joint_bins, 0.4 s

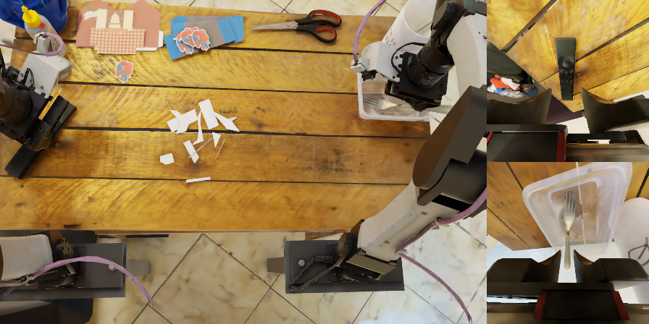R joints -19 108 80 -66 1 -95, 303 -406 66, -6 1 -100, 97 -25 -6, 27. L joints 13 86 53 -49 8 46, 242 321 53, 16 -9 -98, -54 -84 -1, 65. Camera 0 -6 846, 23 -7 -97, -2 -100 7

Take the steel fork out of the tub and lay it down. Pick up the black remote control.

127 132 122 137 127 128 77 128 132 121 140 128 128 191
